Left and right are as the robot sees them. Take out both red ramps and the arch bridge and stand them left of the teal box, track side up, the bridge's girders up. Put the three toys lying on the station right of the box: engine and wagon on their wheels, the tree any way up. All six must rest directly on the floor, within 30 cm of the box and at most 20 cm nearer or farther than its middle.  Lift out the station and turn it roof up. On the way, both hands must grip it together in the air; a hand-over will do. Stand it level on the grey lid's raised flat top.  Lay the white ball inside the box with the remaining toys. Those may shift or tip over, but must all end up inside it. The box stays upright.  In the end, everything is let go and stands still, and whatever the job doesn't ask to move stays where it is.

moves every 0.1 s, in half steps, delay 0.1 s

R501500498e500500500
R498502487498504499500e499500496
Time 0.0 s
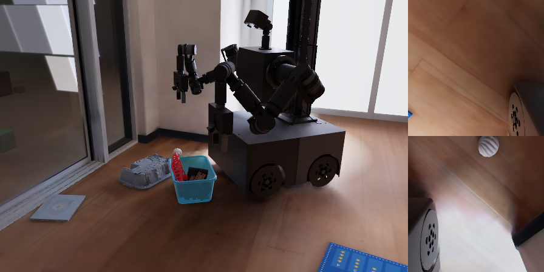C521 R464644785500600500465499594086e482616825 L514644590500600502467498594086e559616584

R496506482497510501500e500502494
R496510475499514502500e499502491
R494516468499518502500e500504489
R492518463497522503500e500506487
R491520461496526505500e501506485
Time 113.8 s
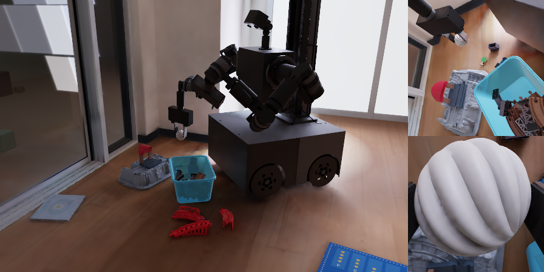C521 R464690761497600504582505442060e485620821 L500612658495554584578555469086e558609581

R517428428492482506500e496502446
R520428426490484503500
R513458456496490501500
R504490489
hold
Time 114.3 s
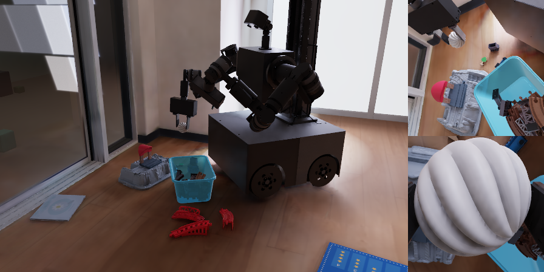C521 R467674744494600497588504453060e482618809 L500612658495554584578555469086e558609581

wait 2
R502508488498498499500e502502494
R510528455497496497500e504506472
R524554413495492496500e510508442
R532570384493488495500e517510421
R538580367492484499500e525510405
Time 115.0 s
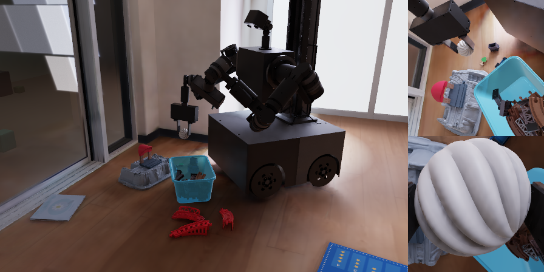C521 R470682732497600495590501456060e484619801 L500612658495554584578555469086e558609581

R541578366490482503500e533508401
R539568372491482507500e540504406
R529554387490486509500e541500415
R522536414492488510500e535498438
R516518448495490507500e522498461
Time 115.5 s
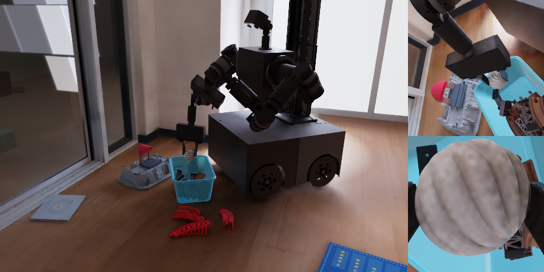C521 R479700700493599486595502469060e492620778 L500612658495554584578555469086e558609581

R507508479e510500484
R501502496
hold
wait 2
R501512498
R499524497
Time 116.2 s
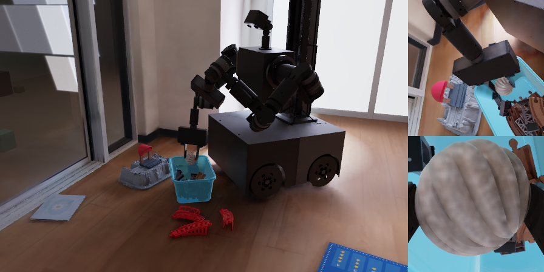C521 R480703695492598484596504472060e495620774 L500612658495554584578555469086e558609581

R499526497
R501528498
R501528498
R501526498
R501526498
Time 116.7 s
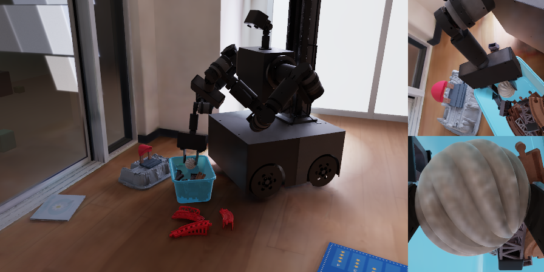C521 R480710695491598484596504472060e498622772 L500612658495554584578555469086e558609581

R501526498
R499528497
R499526496
R501528496
R501528498
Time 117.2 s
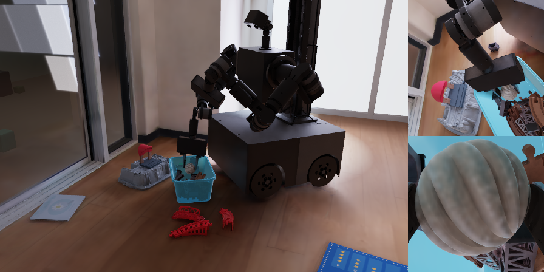C521 R479718694491598484596504472060e502624770 L500612658495554584578555469086e558609581

R501524498
R501522498
R501526498
R501518498
R501516496
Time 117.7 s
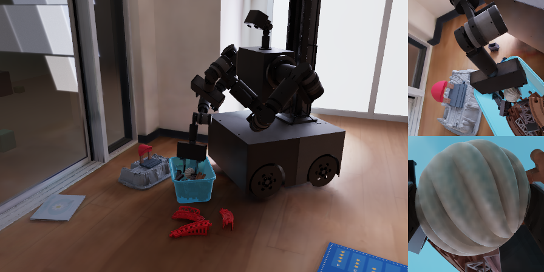C521 R479724694491598485596504472060e506625766 L500612658495554584578555469086e558609581

R501522498
R503514499501502498514
R503504499501502498511e500492494
Re491494501
hold
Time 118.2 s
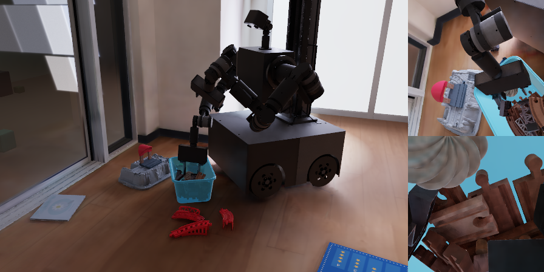C521 R481727693493599485596503473072e509625763 L500612658495554584578555469086e558609581

hold
hold
R501454503
R502408507
R493394513
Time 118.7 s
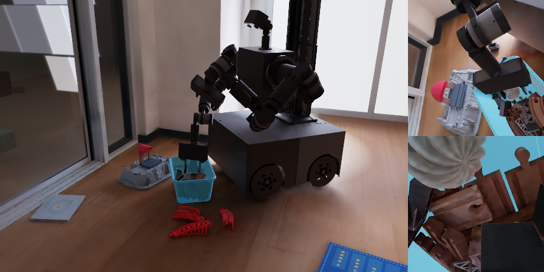C521 R481718694493599484596502472071e502622767 L500612658495554584578555469086e558609581

R500396513
R501396509500498500504
R500396506
R500394506500500500507e481480510
R500396506500500500506e490486503
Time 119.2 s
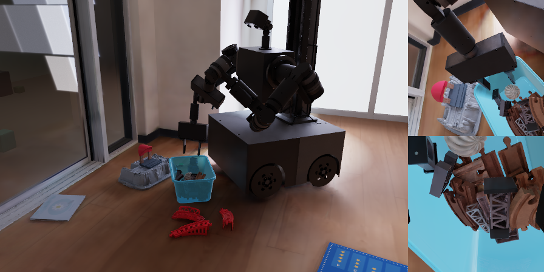C521 R481692695493598484596503473076e491614774 L500612658495554584578555469086e558609581

R502396507500500500508
R502398505500500500506
R501440503
R502486501e506506496
Re508512496
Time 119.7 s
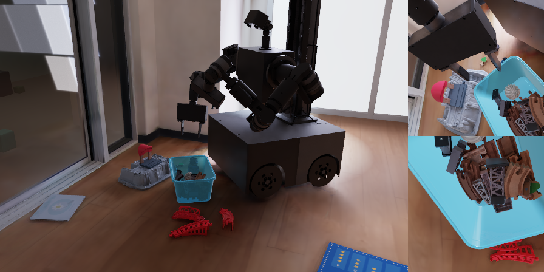C521 R480670696492598484596503472086e487608775 L500612658495554584578555469086e558609581

hold
hold
hold
hold
hold
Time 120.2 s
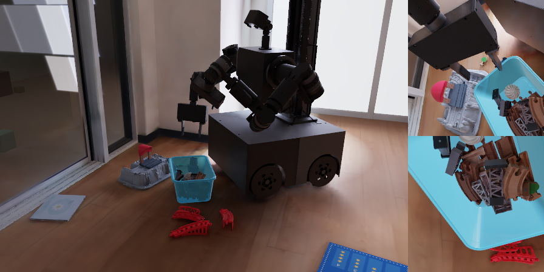C521 R481670696492598484596503472086e488609774 L500612658495554584578555469086e558609581

hold
hold
hold
hold
hold
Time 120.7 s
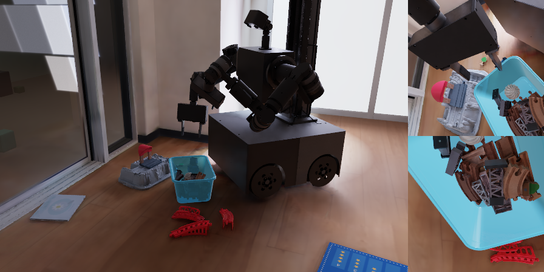C521 R481670696492598484596503472086e488609774 L500612658495554584578555469086e558609581

hold
hold
hold
hold
hold
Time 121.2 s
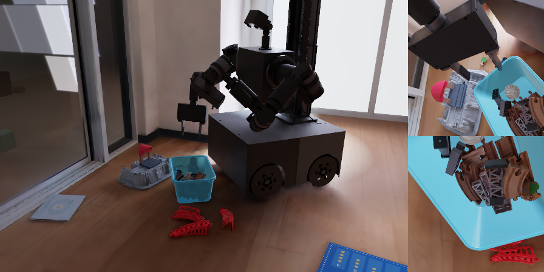C521 R481670696492598484596503472086e488609774 L500612658495554584578555469086e558609581

done
